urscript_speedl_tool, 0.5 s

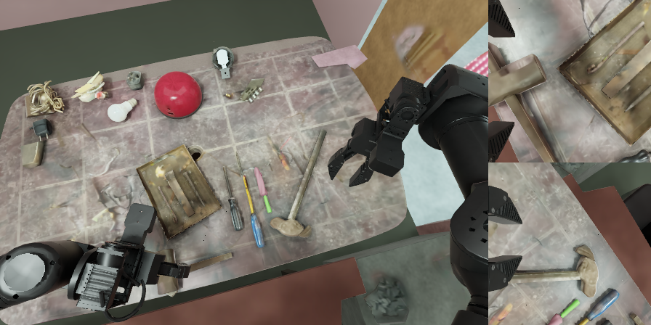R 254 655 197, -13 95 -30, -92 0 39, 42. L -204 698 -11, 0 100 0, 98 0 -21, 102. Camera 774, 0 94 34, 100 0 0

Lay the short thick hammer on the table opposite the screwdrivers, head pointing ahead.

speedl(in_tool([0.000, 0.000, 0.000, 0.00, 0.00, 0.00]), a=5) # right
rq_move(153) # right
speedl(in_tool([-0.046, 0.007, 0.019, 0.01, 0.00, 0.18]), a=5) # left
rq_move(14) # left
